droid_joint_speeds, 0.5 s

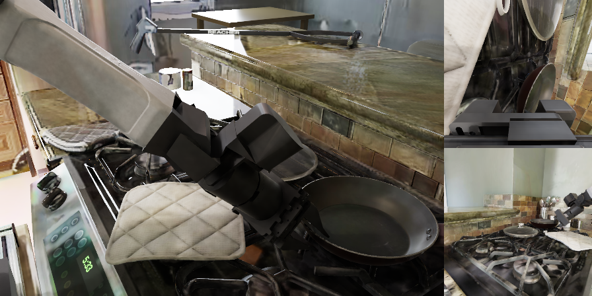R joints -28 110 72 -10 -20 -109, 465 -226 85, 72 0 -70, 70 -2 72, 22. Camera 136 -523 445, 45 77 -45, 86 -50 0

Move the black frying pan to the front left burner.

[0.00, 0.00, -0.01, 0.01, 0.01, 0.01, 1.00]
